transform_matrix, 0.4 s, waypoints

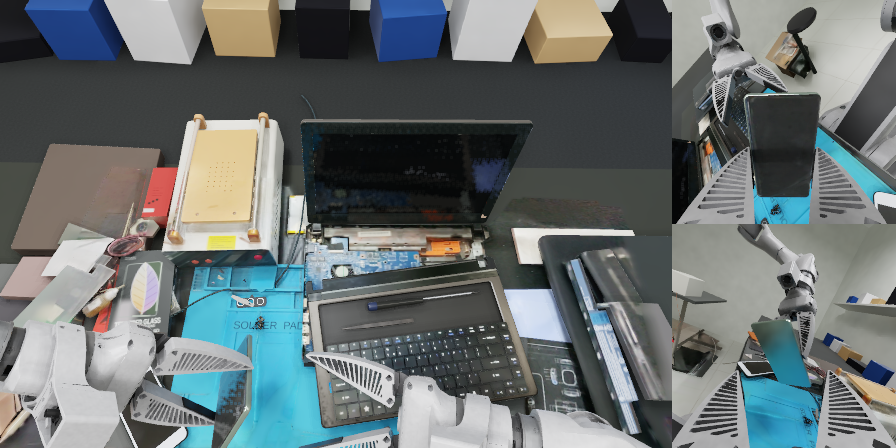R 457 -73 158, 16 98 -14, 91 -9 40, 108. L 473 40 156, -3 -72 -70, -68 53 -51, 80. Camera 393 -108 752, 48 1 -88, 1 -100 0
right matrix: -0.383 0.910 0.160 0.457 0.188 -0.093 0.978 -0.073 0.904 0.405 -0.136 0.158; gripper: 0.108
left matrix: -0.734 -0.679 -0.030 0.473 -0.459 0.527 -0.715 0.040 0.501 -0.511 -0.698 0.156; gripper: 0.080

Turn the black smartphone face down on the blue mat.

right matrix: -0.387 0.910 0.149 0.457 0.139 -0.102 0.985 -0.048 0.912 0.402 -0.087 0.158; gripper: 0.110
left matrix: -0.543 -0.840 -0.010 0.459 -0.382 0.258 -0.888 0.029 0.748 -0.478 -0.460 0.179; gripper: 0.066
